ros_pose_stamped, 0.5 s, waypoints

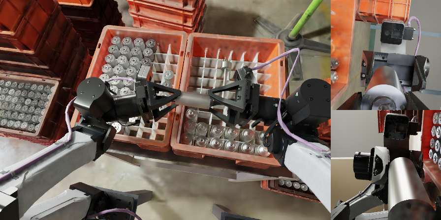R 285 -47 234, 5 100 0, -1 0 -100, 67. L 287 38 220, 34 -94 -5, 13 0 99, 33. Camera 94 -15 666, 33 15 -93, 17 -98 -10
right_pose: {position: {x: 0.2851, y: -0.0470, z: 0.2342}, orientation: {x: -0.707, y: 0.021, z: -0.012, w: 0.707}}
right_gripper: {position: 0.0672}
left_pose: {position: {x: 0.2868, y: 0.0375, z: 0.2197}, orientation: {x: 0.704, y: 0.168, z: 0.080, w: 0.686}}
left_gripper: {position: 0.0334}

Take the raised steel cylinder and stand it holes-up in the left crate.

right_pose: {position: {x: 0.2828, y: -0.0685, z: 0.2259}, orientation: {x: -0.705, y: 0.084, z: -0.013, w: 0.705}}
right_gripper: {position: 0.0676}
left_pose: {position: {x: 0.2872, y: 0.0568, z: 0.2472}, orientation: {x: 0.693, y: 0.120, z: 0.120, w: 0.700}}
left_gripper: {position: 0.0180}
